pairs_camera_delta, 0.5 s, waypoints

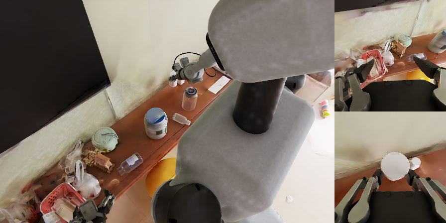R 38 -213 1235, -30 -1 95, 89 -37 27, 53. L -278 314 694, -46 -19 87, 82 -46 33, 100. Camera 995, 0 -58 -81

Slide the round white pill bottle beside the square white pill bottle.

R: position x=+7 y=+6 z=+44 rotation rx=+0.3 ry=+4.8 rz=+6.4 grip=-41
